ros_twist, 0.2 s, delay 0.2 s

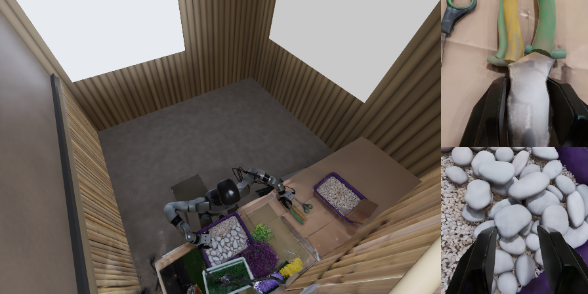R 180 -158 68, 34 64 -69, 89 -46 2, 33. L 144 453 10, 78 19 -60, 26 -97 2, 33. Camera 456 -201 1433, -55 22 -80, 38 93 0

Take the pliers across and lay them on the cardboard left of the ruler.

right_twist: {linear: {x: 0.000, y: 0.000, z: 0.000}, angular: {x: 0.00, y: 0.00, z: 0.00}}
right_gripper: {position: 0.033}
left_twist: {linear: {x: 0.000, y: 0.000, z: 0.000}, angular: {x: 0.00, y: 0.00, z: 0.00}}
left_gripper: {position: 0.020}
